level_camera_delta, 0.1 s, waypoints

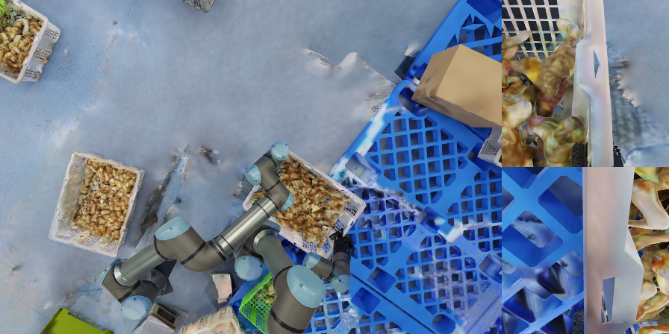R 458 1449 -505, 28 88 39, -82 1 58, 15. L 81 1503 -243, -17 87 -46, -81 15 57, 16. Camera 1749, 1 99 -13, 100 -1 0

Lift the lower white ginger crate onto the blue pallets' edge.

R500500500500500500485 L500500500499500501531
